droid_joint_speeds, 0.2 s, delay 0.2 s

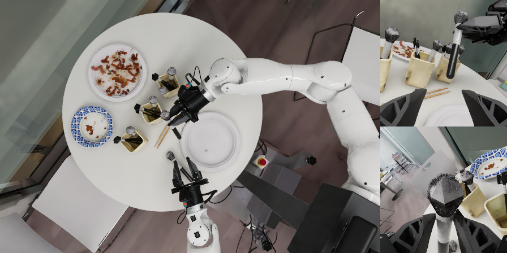R joints -36 -42 30 -80 88 35 25, 559 -54 230, 39 85 -36, 61 -53 -59, 18. L joints 36 -26 9 -112 -83 -24 6, 447 54 163, 72 -66 -19, -58 -73 36, 41. Camera 457 -30 1112, 3 -5 -100, -87 -49 0

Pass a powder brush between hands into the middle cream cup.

[0.10, -0.10, 0.02, -0.31, -0.16, -0.08, -0.79, 1.00, -0.15, 0.16, 0.03, -0.34, -0.07, 0.59, 0.51, 0.42]
